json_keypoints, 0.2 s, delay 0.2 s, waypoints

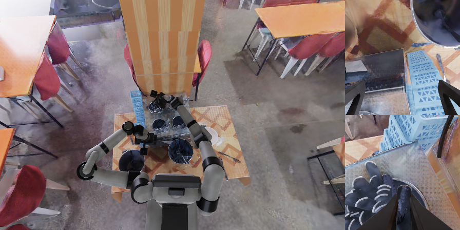R 602 162 298, 16 71 -69, 99 -15 8, 14. L 307 188 268, 1 1 -100, -2 100 1, 89. Camera -121 23 1398, 50 0 -87, 4 -100 2
{"right": {"points": [582.6, 77.2, 380.2, 585.1, 164.7, 296.4, 618.7, 159.6, 299.0]}, "left": {"points": [306.2, 187.6, 388.1, 306.1, 242.9, 268.4, 308.2, 133.8, 267.7]}}

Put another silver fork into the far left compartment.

{"right": {"points": [581.5, 78.4, 381.4, 578.1, 165.9, 296.0, 625.2, 159.0, 300.4]}}
